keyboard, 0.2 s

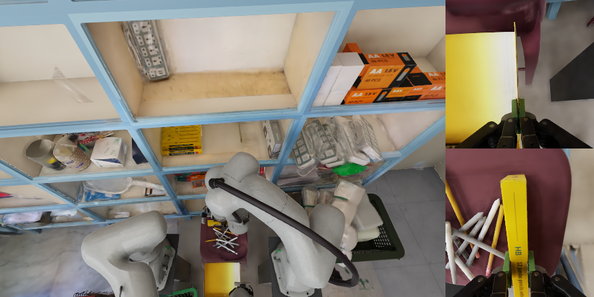R -4 1350 329, 9 100 -1, 0 1 100, 22. L 79 1452 10, -1 81 59, 100 1 1, 3. Camera 984, -1 85 53, 100 1 0

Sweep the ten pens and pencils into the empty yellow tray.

R> f2 s13 x22 L> x2
